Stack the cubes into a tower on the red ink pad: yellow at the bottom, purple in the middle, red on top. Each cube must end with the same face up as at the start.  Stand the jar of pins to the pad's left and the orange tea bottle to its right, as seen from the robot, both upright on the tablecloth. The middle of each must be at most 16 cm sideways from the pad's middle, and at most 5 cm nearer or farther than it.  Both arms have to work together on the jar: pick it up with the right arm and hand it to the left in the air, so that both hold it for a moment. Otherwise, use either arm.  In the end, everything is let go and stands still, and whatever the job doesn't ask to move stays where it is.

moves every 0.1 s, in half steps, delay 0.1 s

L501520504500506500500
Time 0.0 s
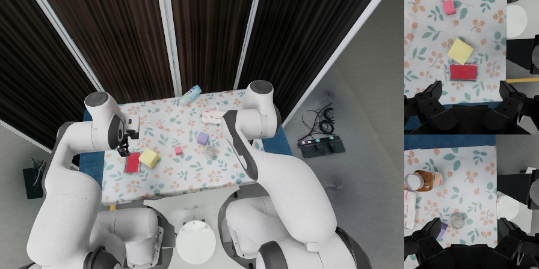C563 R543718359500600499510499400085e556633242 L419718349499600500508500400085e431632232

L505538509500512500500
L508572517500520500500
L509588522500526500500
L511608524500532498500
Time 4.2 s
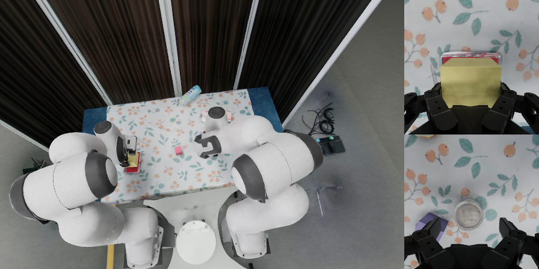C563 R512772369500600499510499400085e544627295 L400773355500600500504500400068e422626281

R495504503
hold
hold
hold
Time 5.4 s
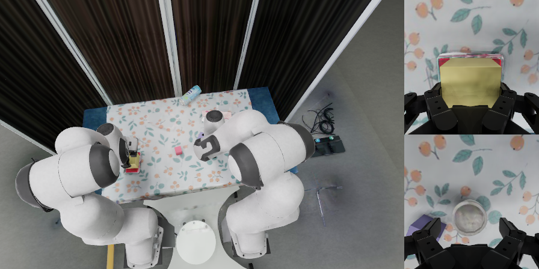C563 R511781369501600499510499400085e542630305 L400779356500600500504500400068e421628288

R499534504 L500504498500500500517
R499516504502500500460 L500504498500500500517
R500508502502500500460 L500502500500500500511
R500502500502500500460
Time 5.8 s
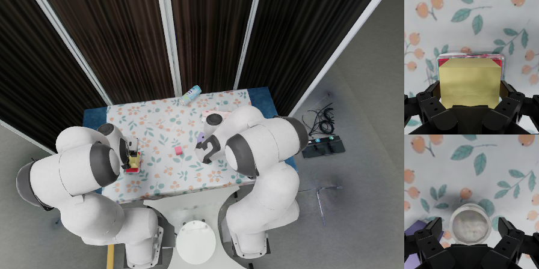C563 R511785370501600500510500400077e541632310 L400780356500600500504500400084e421628289

R502502500500500500460
R502502500500500500460
R502502500500500500460
R500502500500500500460
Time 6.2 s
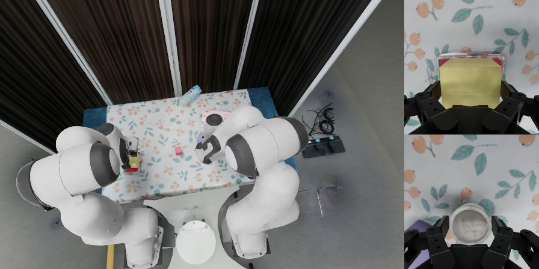C563 R511785370501600500510500400061e541632310 L400780356500600500504500400085e421628289

R500502500500500500460
hold
R494482499 L504480501
R488460498 L508458501
R456434494 L526436502502498486500
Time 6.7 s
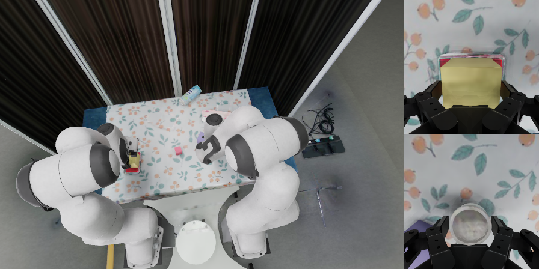C563 R510784370501600500510500400061e541631309 L401778356500600500504500400085e422627287

R429422490500498500490 L540432502502496474500
R395434485500496500490 L562442505505496452500
R383448485 L573450511505496440500
R377462484498498500490 L592456517507496434500
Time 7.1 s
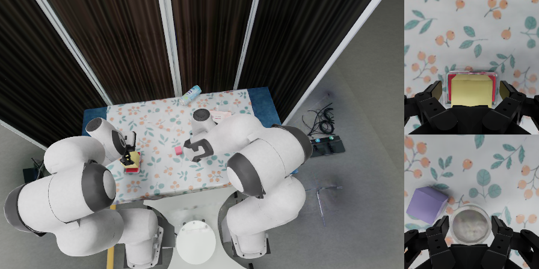C563 R494771368500600501512501401061e540628299 L410765357523597503507501400085e423625274

R375468486498496500490 L602458519507494436500
R374472488 L602470519507494438500
R376472488500496498490 L589480515507494436500
R391474488 L553498512506496444500
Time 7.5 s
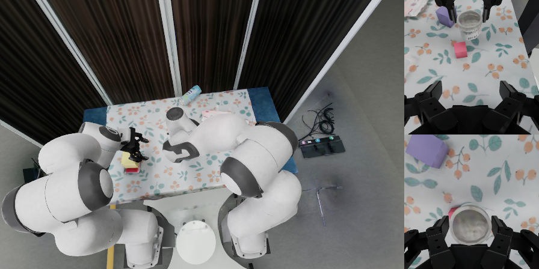C563 R465764364500600500515500401061e534630301 L433757360568572510513501401085e421626279

R402476490 L533506511505496452500
R434484496500498500490 L511510508503498466500
R454488497 L505506505504498474500
R482492497 L500500502502500488500
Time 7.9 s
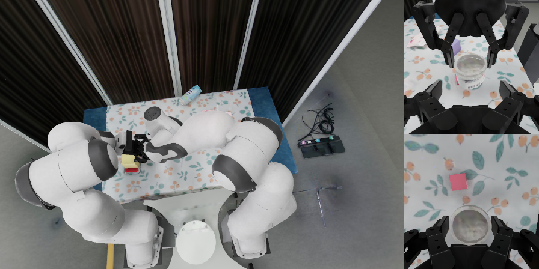C563 R450761363500600500517500401061e529632305 L437759361584553513515500401085e420629291

R494494499
R500494500 L500496500
R502494500
R500494500
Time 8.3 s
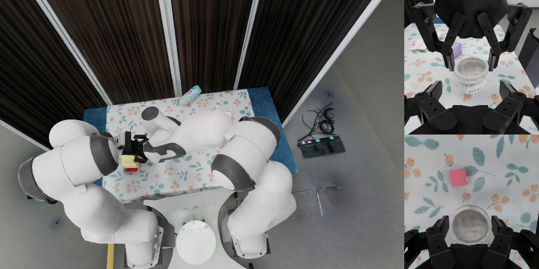C563 R449761362500600500517500401061e528633305 L437760361586550513515500401085e419630294

R500494500
R500494500
hold
hold
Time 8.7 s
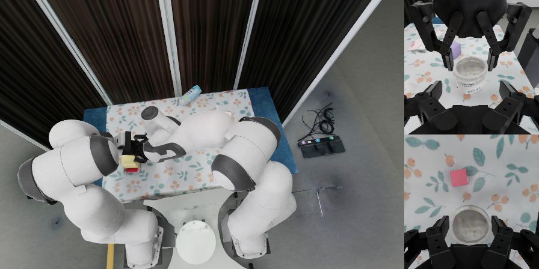C563 R449760363500600500517500401061e529633305 L438759361586550513515500401085e419630294

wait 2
L514508504
L529516506
L539524510
L537528509
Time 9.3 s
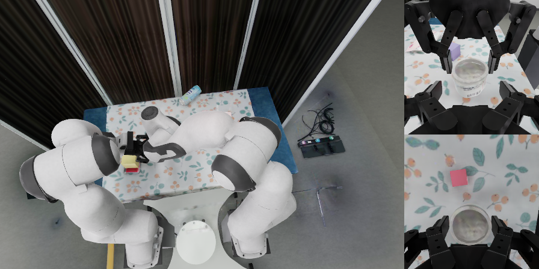C563 R449760363500600500517500401061e529633305 L441761362586550512515499401085e420630295

L529522508
L527518508
L517512507502498502460
L506508503502498502460
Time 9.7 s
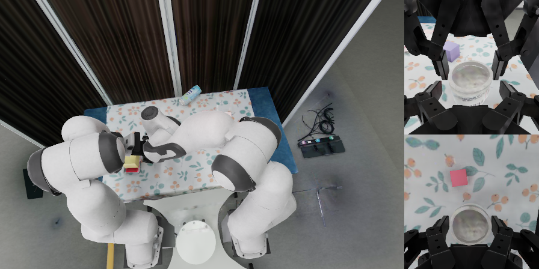C563 R449760363500600500517500401061e529633305 L447765363586550513515499401083e422631299

L498502502500498500460
L497500504500500500460
L502500502500500500460
L502500502500500500460
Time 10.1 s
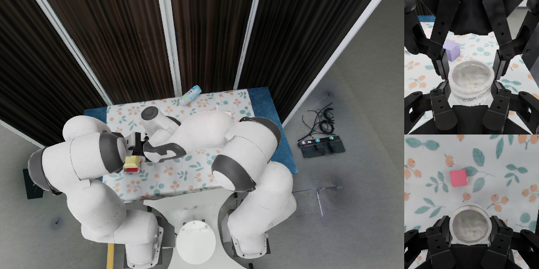C563 R449760362501600501517500401061e529633305 L447765363585550513516500401058e422631299

L502502502500500500460
L502502502500500500460
R500502500500500500524
R498502500500500500524
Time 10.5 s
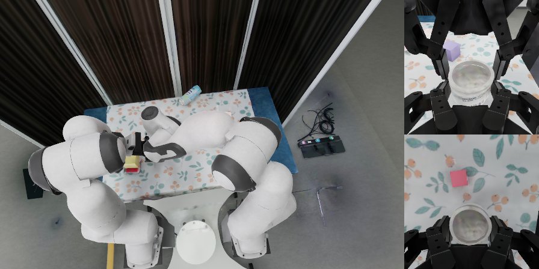C563 R449760363501600501516500401061e529633305 L447765363585550513515500401058e422631299

R498500498500500500524
R498500500500500500517
R519490511498508500507 L476498497
R534478519498516500500 L453498491
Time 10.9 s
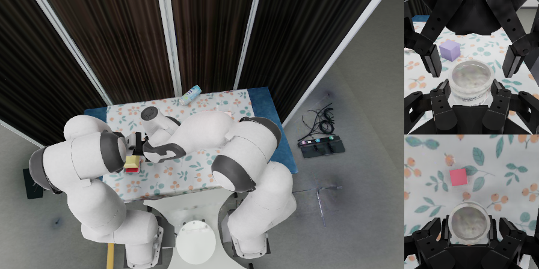C563 R449760363500600500516500401085e529632305 L447765363585550513516500401058e422632299

R571486539500522500500 L413496483
R594504548502526500500 L394494481
R615530559500526500500 L376494478
R614534565500522500500 L370496477
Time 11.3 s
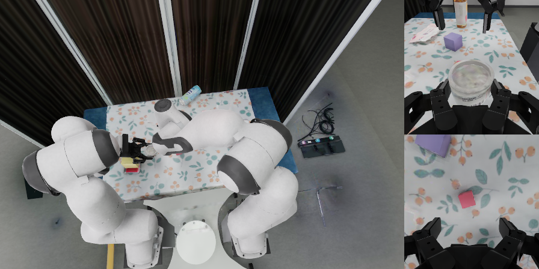C563 R464759371501600500498500400085e534631303 L429765360585551514516500401058e417633300

R612536565500522500500 L368496477
R610540564500522500500 L368496477
R599548555500524500500 L370494477
R584548549500526500500 L370496477
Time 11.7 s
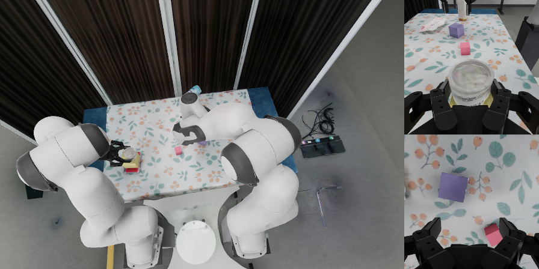C563 R488766385501600500481500402085e537631308 L402765356585551514516500401058e408637305

R548540529502524500500 L370502477
R524532516502522500500 L372510477
R503516505500512500500 L417548486
R500506500 L463580493
